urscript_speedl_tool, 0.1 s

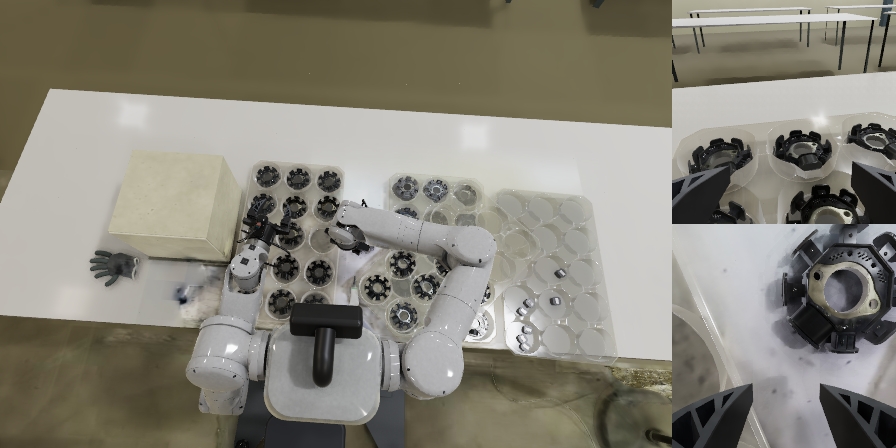R 52 1140 343, 4 100 3, 90 -3 -43, 40. L -178 1074 471, 23 28 93, 97 1 -24, 80. Camera 1201, 2 94 35, 100 -2 0

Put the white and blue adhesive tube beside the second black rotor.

speedl(in_tool([-0.216, 0.045, -0.035, -0.16, 0.08, 0.13]), a=5) # right
rq_move(126) # right
speedl(in_tool([0.000, 0.000, 0.000, 0.00, 0.00, 0.00]), a=5) # left
rq_move(0) # left
